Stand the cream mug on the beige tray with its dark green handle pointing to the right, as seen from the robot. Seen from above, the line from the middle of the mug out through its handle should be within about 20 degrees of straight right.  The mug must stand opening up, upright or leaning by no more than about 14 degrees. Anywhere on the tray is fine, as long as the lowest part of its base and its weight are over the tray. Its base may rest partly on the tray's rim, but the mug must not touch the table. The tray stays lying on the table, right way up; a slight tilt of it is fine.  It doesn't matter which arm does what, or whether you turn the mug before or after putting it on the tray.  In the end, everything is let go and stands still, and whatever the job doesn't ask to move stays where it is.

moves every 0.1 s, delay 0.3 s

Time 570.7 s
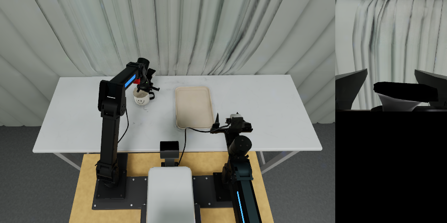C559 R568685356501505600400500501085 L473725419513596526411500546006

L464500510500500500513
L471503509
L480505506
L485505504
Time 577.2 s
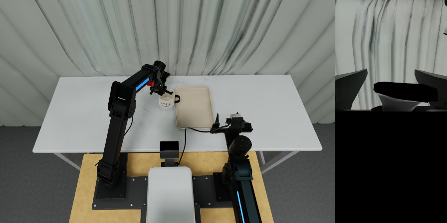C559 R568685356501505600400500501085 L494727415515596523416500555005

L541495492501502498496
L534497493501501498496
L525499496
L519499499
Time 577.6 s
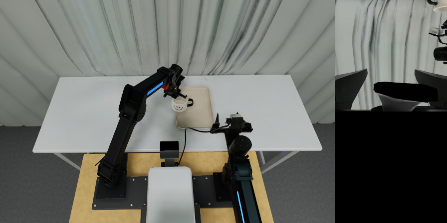C559 R568685356501505600400500501085 L513728410516596523419500559005

L510495502
L505492503
L505489504502500498496
L505488505502500497496
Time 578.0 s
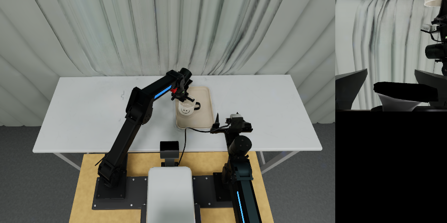C559 R568685356501505600400500501085 L521731407516596522420500560005

L505489504502500497496
L504490503502500497496
L504490503502500497496
L504492503
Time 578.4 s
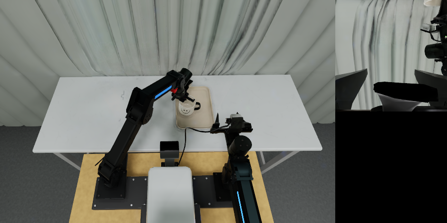C559 R568685356501505600400500501085 L521731407516596522420500560005

L503496501
hold
hold
hold
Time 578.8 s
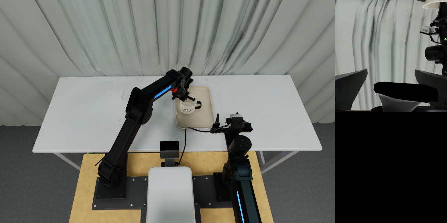C559 R568685356501505600400500501085 L522729407518596523420500560005

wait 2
L500503500
L500506501
L500508501
L500509500
L500512499
L500512499
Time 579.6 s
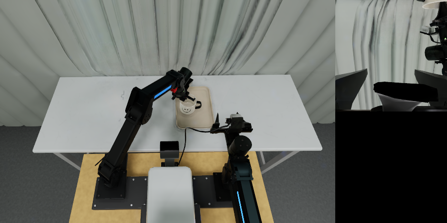C559 R568685356501505600400500501085 L523729408518595524420501560005

L500511500
L500511500
L500511500
L499510500
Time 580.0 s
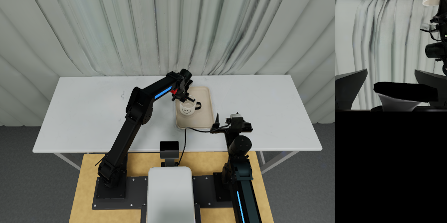C559 R568685356501505600400500501085 L523732408519595524420501560005

L499509500
L500511500
L500514500
L499516500
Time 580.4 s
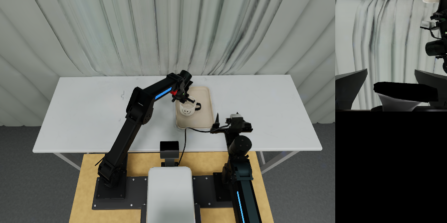C559 R568685356501505600400500501085 L523734408519595524420501560005

L500500500500500500496
L500500500
L499503500
L499502500
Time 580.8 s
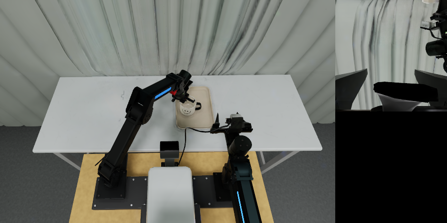C559 R568685356501505600400500501085 L523734408520595524420502560005

L499502499500500501540
L498503499499500501540
L497498499499500501540
L496495497499500502523
L496480496499500502509
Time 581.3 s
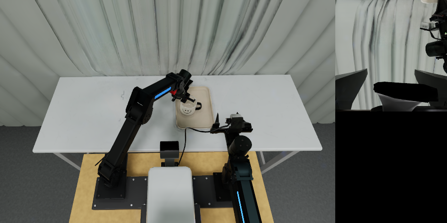C559 R568685356501505600400500501085 L524733409521594525420502560025

L497466498
L496459498
L495461496498500503500
L494480495497500503500
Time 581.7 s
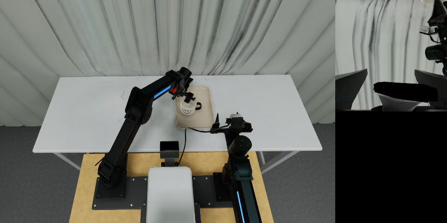C559 R568685356501505600400500501085 L524727409522594525420503560057

L494499494497500504500
L495510494497500504500
L496507497498500503500
L497505498
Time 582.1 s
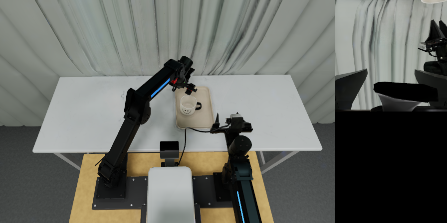C559 R568685356501505600400500501085 L524712409522594526420503560057

L497506498
L497505498
L498502499
hold
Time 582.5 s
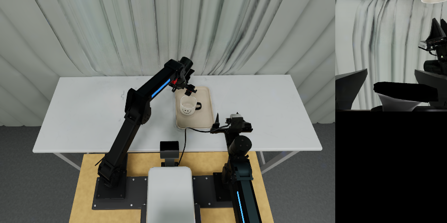C559 R568685356501505600400500501085 L523714408521595524420503560057

hold
hold
hold
hold
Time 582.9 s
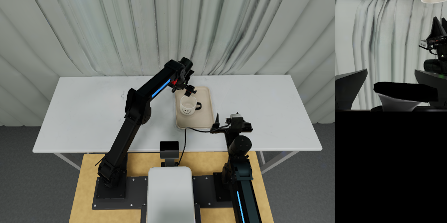C559 R568685356501505600400500501085 L523714408520595524420502560057

hold
hold
hold
hold
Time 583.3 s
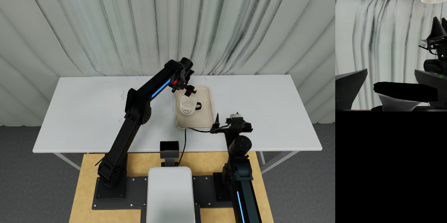C559 R568685356501505600400500501085 L523714408520595524420502560057

hold
hold
hold
hold
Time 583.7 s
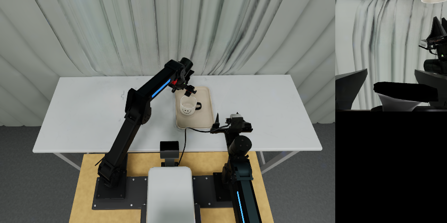C559 R568685356501505600400500501085 L523714408520595524420502560057

hold
hold
hold
hold
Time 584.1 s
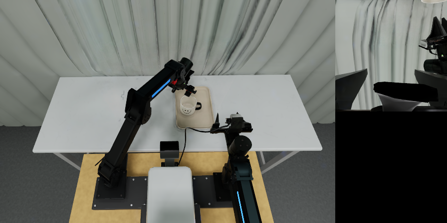C559 R568685356501505600400500501085 L523714408520595524420502560057

done
